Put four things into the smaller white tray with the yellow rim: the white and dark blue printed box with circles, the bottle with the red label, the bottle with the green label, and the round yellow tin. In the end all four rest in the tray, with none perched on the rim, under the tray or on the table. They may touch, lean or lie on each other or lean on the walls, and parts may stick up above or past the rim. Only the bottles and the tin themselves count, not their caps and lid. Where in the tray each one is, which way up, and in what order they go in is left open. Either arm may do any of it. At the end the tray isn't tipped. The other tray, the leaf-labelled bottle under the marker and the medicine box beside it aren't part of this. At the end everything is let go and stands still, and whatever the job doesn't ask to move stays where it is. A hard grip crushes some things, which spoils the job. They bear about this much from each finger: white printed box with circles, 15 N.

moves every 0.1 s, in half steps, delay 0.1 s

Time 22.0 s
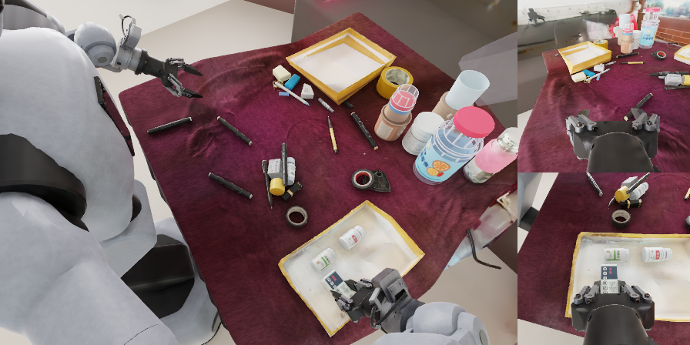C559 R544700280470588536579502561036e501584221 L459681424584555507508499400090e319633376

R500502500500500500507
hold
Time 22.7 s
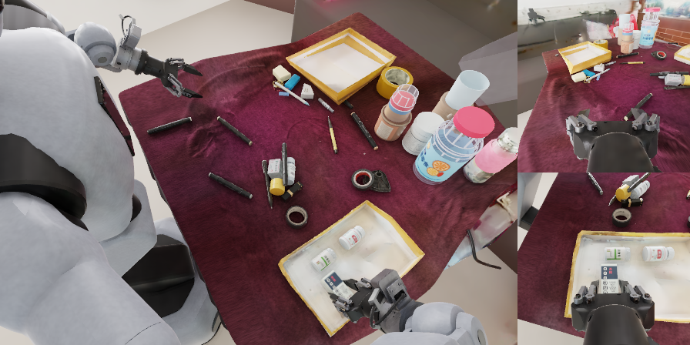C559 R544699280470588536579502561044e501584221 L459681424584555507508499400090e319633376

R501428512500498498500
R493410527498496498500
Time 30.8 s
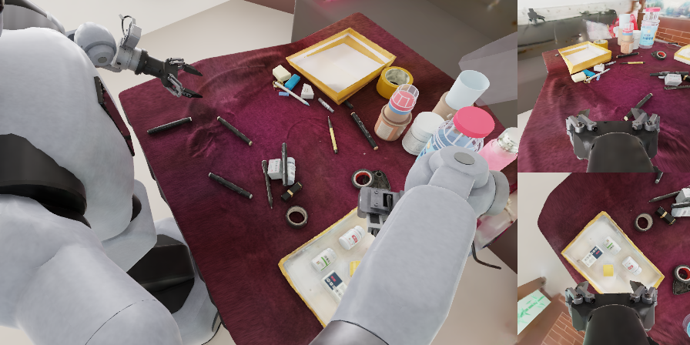C559 R560666290503600497514503599089e503571227 L459681424584555507508499400090e319633376

hold
hold
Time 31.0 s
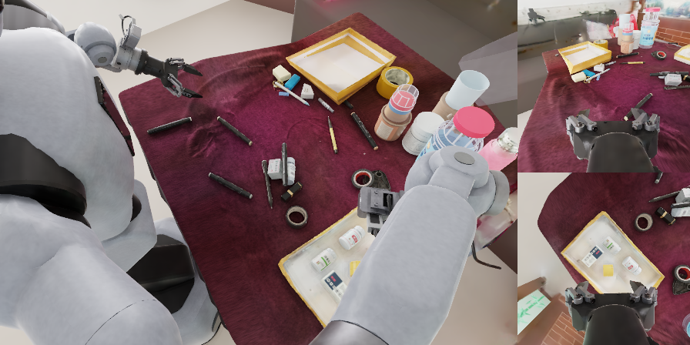C559 R560666290503600497514503599089e503571227 L459681424584555507508499400090e319633376

hold
hold
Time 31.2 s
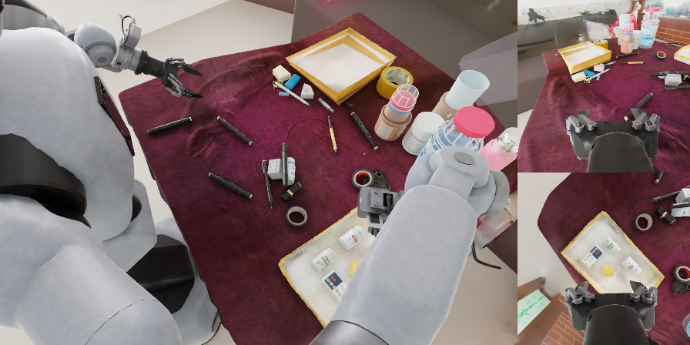C559 R560666290503600497514503599089e503571227 L459681424584555507508499400090e319633376

done
